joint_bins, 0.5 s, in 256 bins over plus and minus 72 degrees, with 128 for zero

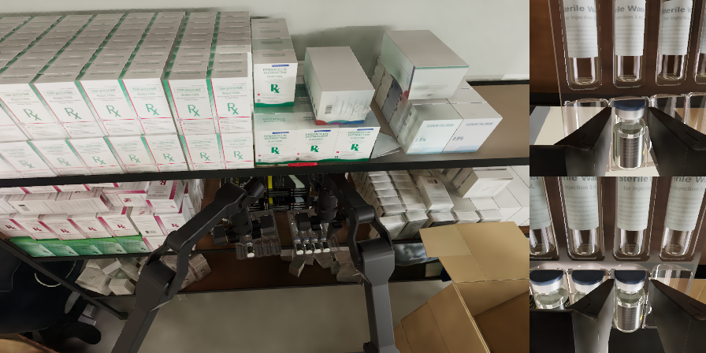R joints 8 136 117 -88 -1 5, 387 -254 48, -28 -3 -96, 4 -100 2, 23. L joints -37 144 132 -76 9 -42, 380 -7 46, -5 -15 -99, 10 -99 14, 23. Camera -44 -36 853, 66 -4 -75, -6 -100 0

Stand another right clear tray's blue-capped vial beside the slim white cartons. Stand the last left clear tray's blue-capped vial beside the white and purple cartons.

128 128 126 130 128 128 26 128 130 130 127 128 128 23
